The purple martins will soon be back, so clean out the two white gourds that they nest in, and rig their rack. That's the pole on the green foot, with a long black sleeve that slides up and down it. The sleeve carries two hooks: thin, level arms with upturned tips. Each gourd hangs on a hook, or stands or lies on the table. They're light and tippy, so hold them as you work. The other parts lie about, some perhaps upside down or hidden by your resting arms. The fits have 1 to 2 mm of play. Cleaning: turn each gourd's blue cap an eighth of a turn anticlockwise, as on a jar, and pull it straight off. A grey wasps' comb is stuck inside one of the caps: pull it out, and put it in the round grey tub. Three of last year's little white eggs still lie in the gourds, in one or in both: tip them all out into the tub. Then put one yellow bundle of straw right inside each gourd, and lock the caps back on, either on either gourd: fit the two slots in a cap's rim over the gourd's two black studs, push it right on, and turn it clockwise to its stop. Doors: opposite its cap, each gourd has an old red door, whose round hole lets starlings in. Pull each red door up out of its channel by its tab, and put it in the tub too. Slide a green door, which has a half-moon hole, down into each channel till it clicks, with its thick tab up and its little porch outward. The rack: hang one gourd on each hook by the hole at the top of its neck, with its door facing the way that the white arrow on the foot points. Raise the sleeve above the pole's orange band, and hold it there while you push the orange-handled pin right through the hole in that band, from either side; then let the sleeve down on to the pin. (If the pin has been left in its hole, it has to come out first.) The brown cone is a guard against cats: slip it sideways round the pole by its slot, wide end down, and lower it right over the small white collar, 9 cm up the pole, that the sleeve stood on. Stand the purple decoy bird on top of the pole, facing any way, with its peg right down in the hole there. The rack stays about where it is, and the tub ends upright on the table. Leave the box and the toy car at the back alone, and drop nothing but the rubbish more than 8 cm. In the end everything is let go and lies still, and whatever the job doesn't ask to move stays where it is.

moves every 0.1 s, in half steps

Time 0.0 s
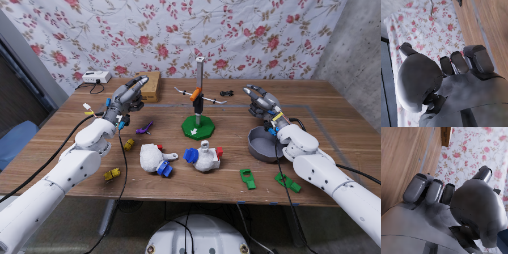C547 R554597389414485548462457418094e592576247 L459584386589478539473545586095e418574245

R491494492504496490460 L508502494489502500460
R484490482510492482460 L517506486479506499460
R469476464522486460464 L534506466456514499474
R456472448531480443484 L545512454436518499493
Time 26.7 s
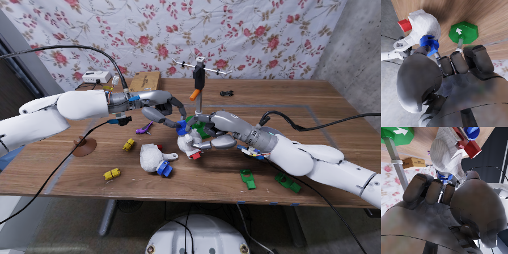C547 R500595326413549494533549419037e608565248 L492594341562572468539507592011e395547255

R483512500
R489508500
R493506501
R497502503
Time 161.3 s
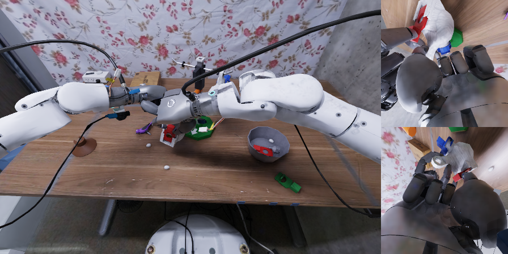C547 R483596336486591539588530463019e602556270 L487595350561575474521516596021e396551253

hold
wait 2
R500494500503500500490
R501488501
R501488501
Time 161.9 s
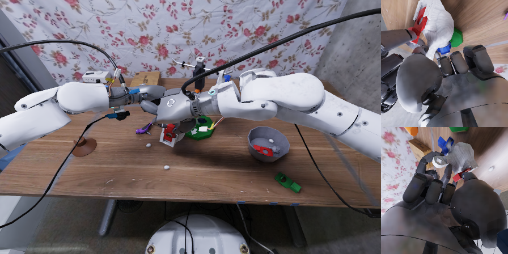C547 R483595336486591540588530463019e602556270 L487595351561575474521516596021e396551253

R501486501503500500490
R501484501504500499490
R501484501
R501484499507502499490
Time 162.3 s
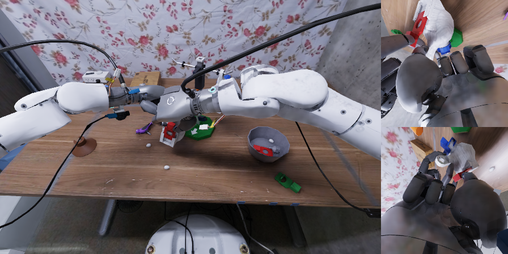C547 R484593336487590542588530464019e602555270 L487595351561575474520516597021e396551253

R503482497508502497490
R503486494
R503488494507502499490
R503486494511502497490
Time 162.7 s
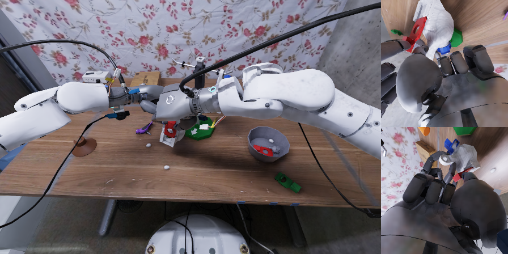C547 R484590336490588547589530464019e603555269 L487595351561575474520516597021e396551253

R500488492508502497490
R501488493506502497490
R500486494506502497490
R500488494506500497490
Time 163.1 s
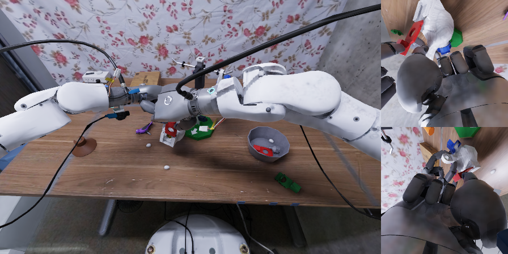C547 R485588334492586551589529464019e604556268 L487595351561575474520516597021e396551253

R500492497
hold
hold
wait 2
R499496496
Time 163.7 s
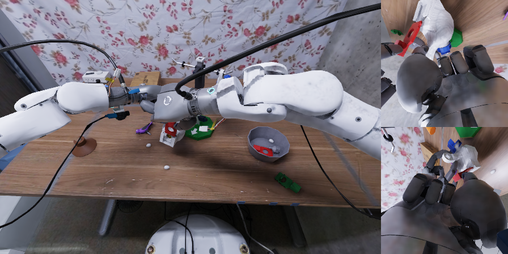C547 R485588334493585551589529465019e604556268 L487595351561575474520516597021e396551253

R496494490500502500490
R493486476500504503490
R487480462500506503490
R521490464490512527490
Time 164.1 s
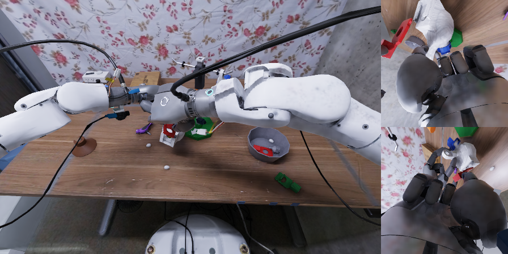C547 R484584330491585552586533462019e606556264 L487595351561575474520516597021e396551253

R555500475479518553490
R599528488471526561490
R609538486468526564490
R612544486468526564490
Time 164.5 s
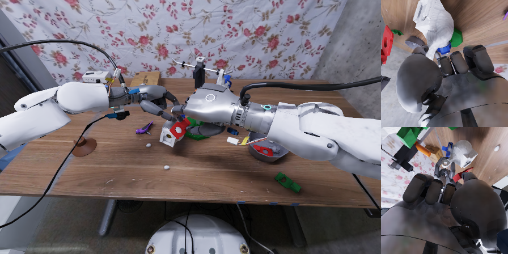C547 R498582328457580541557560444019e621553242 L487595351561575474520516597021e396551253

R612550489468528564490
R610550490468530561490
R609550492470532560490
R607548499472538554490
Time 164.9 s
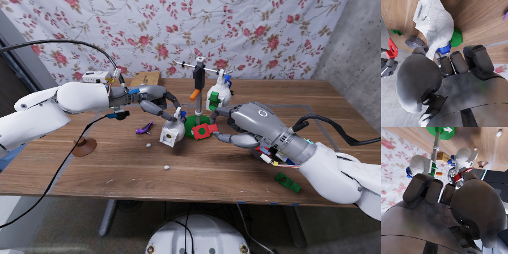C547 R519586328432562539514564424019e626549227 L487595351561575474520516597021e396551253

R605548502472544551490e489524428
R603546509474550547490e482530424
R603546512472554543490
R603548517471560536490
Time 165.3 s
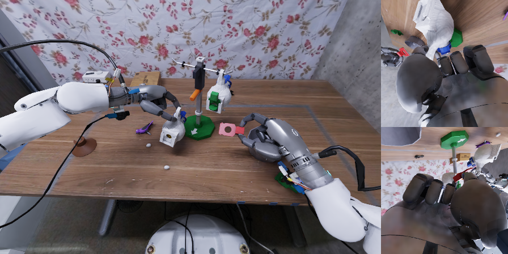C547 R540593332431548555467547418019e623555214 L487595351561575474520516597021e396551253

R603544523472564531490
R598538526472568529490
R601536531473570527490e414576433
R595530534475568526490e395586450
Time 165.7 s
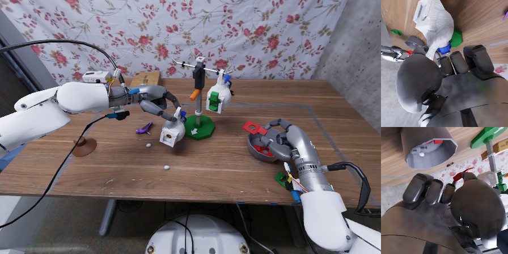C547 R561602338454550573425523437019e612565203 L487595351561575474520516597021e396551253

R598534534475568526490
R564536526485546519490
R533536521494526511490
R516540510499512504490e453526499
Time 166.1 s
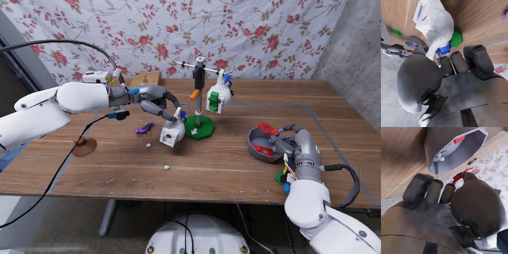C547 R572609343470553579409509459019e597575202 L487595351561575474520516597021e396551253

R504534501e463518492
R501520499
R504514499
R504504499
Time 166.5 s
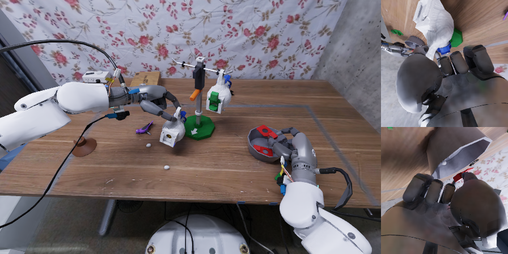C547 R572612343470553579409509460019e593577201 L487595351561575474520516597021e396551253

R503502500
R501502499
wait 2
R501502499499500499524
R501502499499500499524
R500500500500500500516
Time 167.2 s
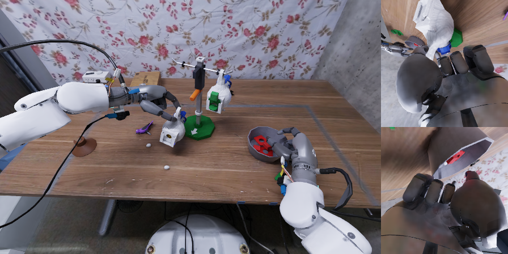C547 R573613343471554579409509460036e593577201 L487595351561575474520516597021e396551253

hold
hold
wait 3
R500498500
R500492500
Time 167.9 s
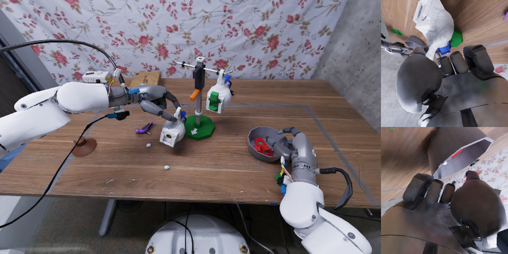C547 R573612343471553579409509460037e593577200 L487595351561575474520516597021e396551253

R499486499e486504489
R504474484496498499500e496494476
R511468469493498499500
R525490432483492492500
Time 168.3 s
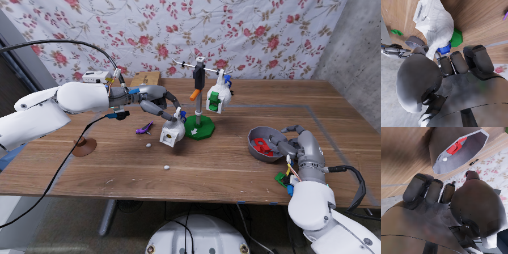C547 R574608339470557577409509458037e595574196 L487595351561575474520516597021e396551253

R534520399474488486500
R541540378469486483500
R540544374467486485500
R540544374467486485500
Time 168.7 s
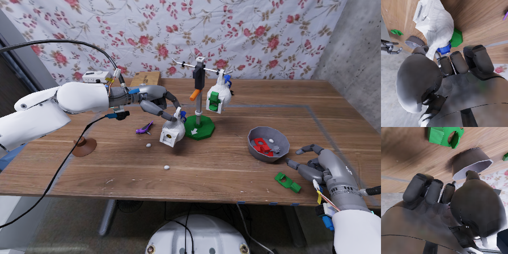C547 R581613318471573562415509449037e606560182 L487595351561575474520516597021e396551253

R538544372467484485500
R529546399473488488500
R518548428479492490500
R503538469489496494500
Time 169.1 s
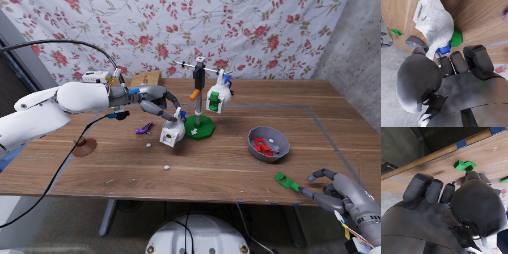C547 R586621301472584547419506442037e613547175 L487595351561575474520516597021e396551253

R500528494
R496514504
R500502506
hold
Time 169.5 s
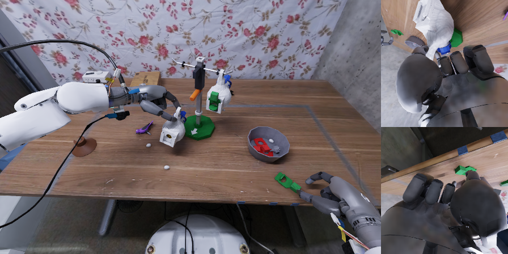C547 R586624301473585546419506441037e613548176 L487595351561575474520516597021e396551253

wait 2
R501506504
R500512506500498500500
R499514507
R499514507
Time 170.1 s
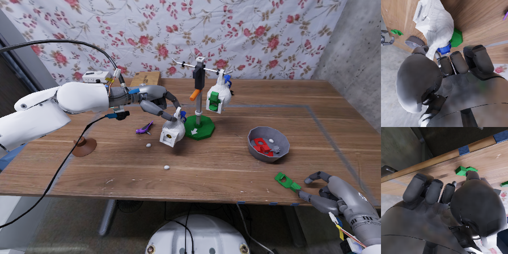C547 R586626302473585546420506441037e613549177 L487595351561575474520516597021e396551253

R496514507
R496514507
R494514509
R494514509
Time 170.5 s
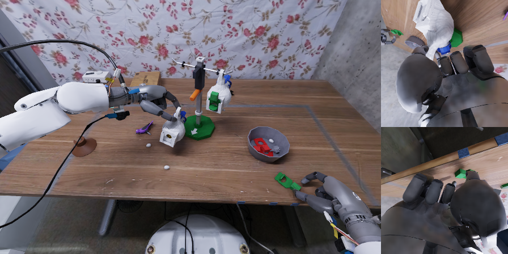C547 R585628304473585546420506440037e613551179 L487595351561575474520516597021e396551253

R496510507
R497510506
R497510506
R497510506
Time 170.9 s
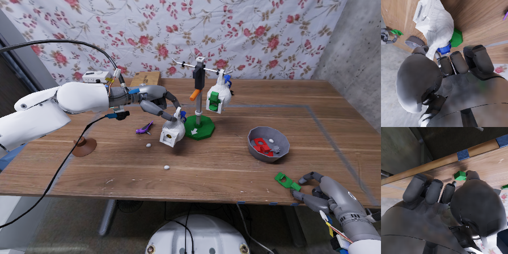C547 R585630305473585545420506440037e612553180 L487595351561575474520516597021e396551253

R497506506
R496506504
R497506503
R499504501
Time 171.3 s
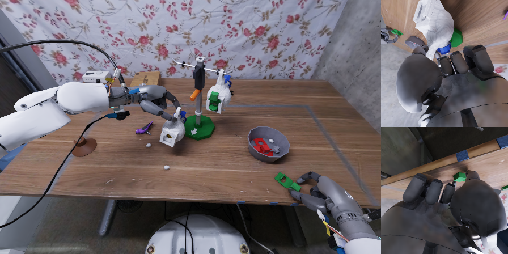C547 R584631305473585546420506440037e612554181 L487595351561575474520516597021e396551253

hold
hold
hold
R500502500501500501461
R500500500501500501461
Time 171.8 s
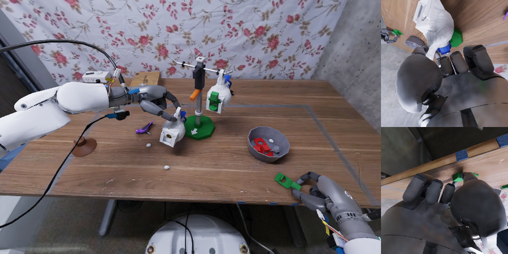C547 R584631306472584546420506440018e612554181 L487595351561575474520516597021e396551253

R501502499500500500485
R501502499499500501485
R501502499499500501485
hold
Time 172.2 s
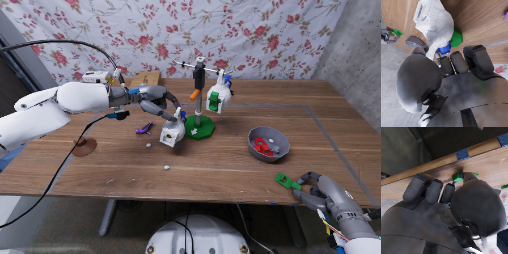C547 R584631306472584546420506441018e612554181 L487595351561575474520516597021e396551252

hold
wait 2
R499496499 L493500513507492499490
R499490499 L486498526516484498490
R500474500 L469498551531468500490
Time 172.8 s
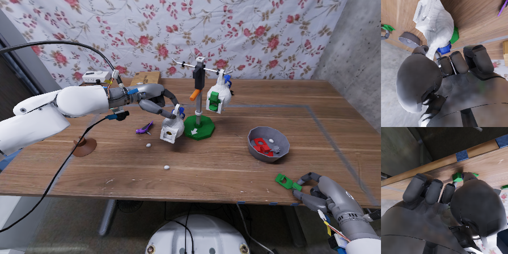C547 R584631305471585545420505440018e612553181 L485594356564576487512507599021e395551250

R501456501 L458496571545456500490
R469446514511488483490 L474502538527472498490
R435446523521476467490 L496510499504494499490
R394452534528464454490 L504502493
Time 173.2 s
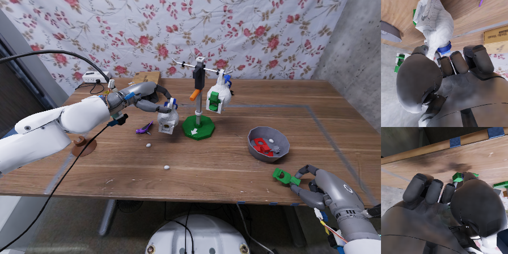C547 R577622307481585550429523434018e614553185 L480595363564576509496492600021e395553245

R379454541531458446490 L503496500
R372456545532454445490
R375456548532454445490
R377456548531454443490
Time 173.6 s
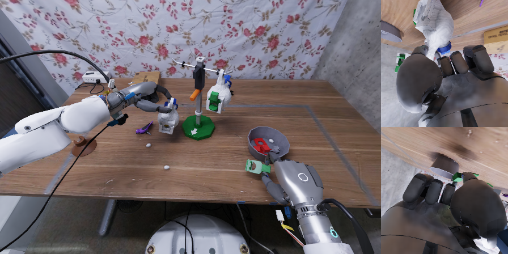C547 R553614313497578563468559426018e616561202 L481594363564576509496492600021e395553245

R376456549532456445490
R380454551533456443490e481534571
R382456549533456443490e482526558
R387458546533458443490
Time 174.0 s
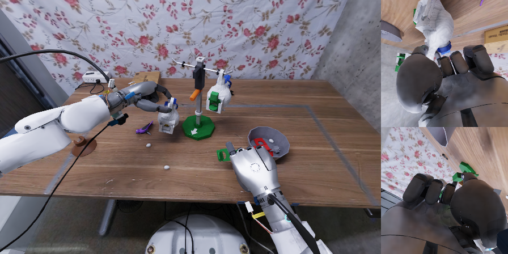C547 R529607321503562578519577439018e613566216 L481594363564576509496492600021e395553245

R390458546532458445490
R390454549532458445490
R389448551533458443490
R389446551536458443490
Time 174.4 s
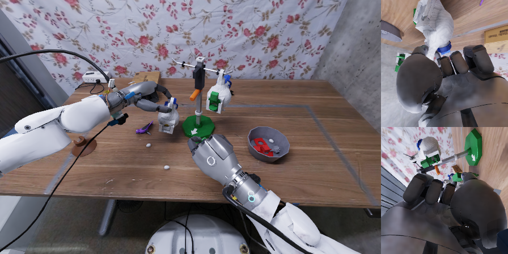C547 R506601327499545590565569467018e612566230 L481594363564576509496492600021e395553245

R386440551538458444490
R387438552535458447490
R390434552533460449490
R423442556525472466490
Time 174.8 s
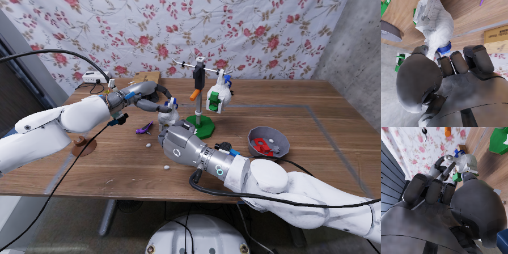C547 R486595335487529595591542500018e609564248 L481594363564576509496492600021e395553245

R453454557517484483490
R479478544508492494490
R492490531
R497494514
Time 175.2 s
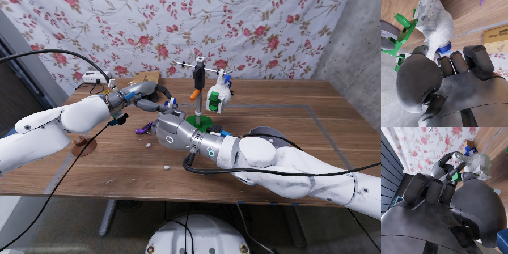C547 R482592343483525595592538506018e606563255 L481594363564576509496492600021e395553245

R499494507
R497492503
R497492503
R496492501
R496494501
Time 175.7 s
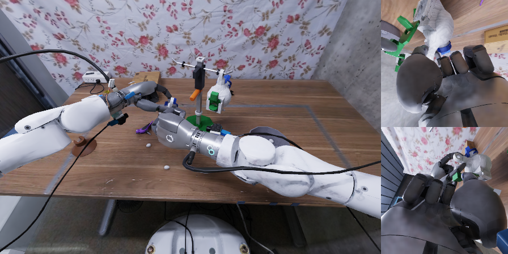C547 R482591343483525595592538506018e606563256 L481594363564576509496492600020e395553245

R499496501
hold
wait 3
R501504504
R500508508
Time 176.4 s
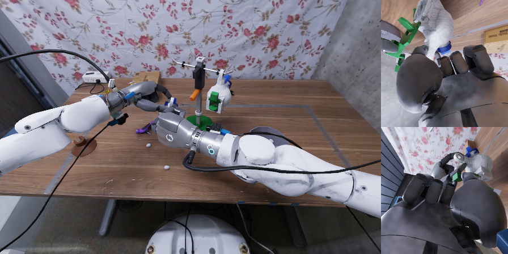C547 R482591344483525595592538507018e606563256 L481594363564576509496492600020e395553245

R500508508501500499490
R497508509
R496510507497500500490
R496512504
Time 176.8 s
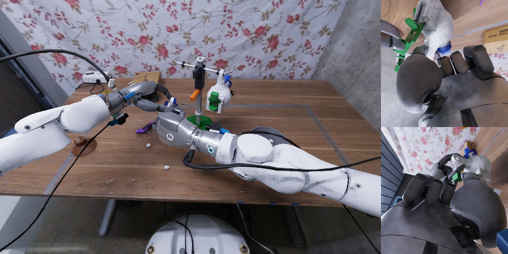C547 R482593345483525595592538507018e605563257 L481594363564576509496492600020e395553245

R497512506490498502490
R497514509486496500490
R499508510489496500490
R497506509489498500490
